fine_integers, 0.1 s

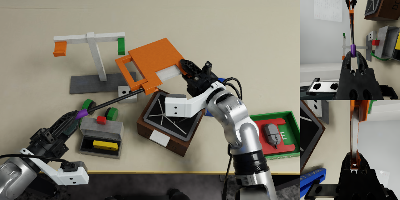R 437 -96 161, 84 49 -24, 23 9 97, 18. L 300 148 172, 82 -56 -14, -22 -8 -97, 14. Camera 78 -9 677, 46 -1 -89, -1 -100 0
43703,-9587,16114,10816,17900,14353,1762,29974,14764,17244,-11296,17174,-16530,1447

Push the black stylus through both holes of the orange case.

43703,-9587,16114,10823,17879,14373,0,30152,14179,17171,-11320,17195,-16505,0
